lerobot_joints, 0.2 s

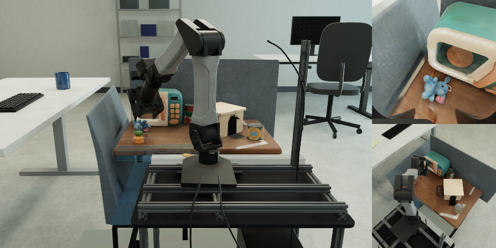R joints 37 90 51 -2 10 8, 333 226 68, 69 32 -65, 42 -91 1, 73. Camera -918 75 402, 96 -1 -28, -1 -100 0
{"j1.pos": 37.5, "j2.pos": 90.0, "j3.pos": 51.2, "j4.pos": -2.3, "j5.pos": 9.8, "j6.pos": 7.7, "grip.pos": 98}

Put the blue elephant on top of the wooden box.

{"j1.pos": 38.3, "j2.pos": 91.2, "j3.pos": 52.3, "j4.pos": -3.1, "j5.pos": 12.2, "j6.pos": 10.4, "grip.pos": 100}
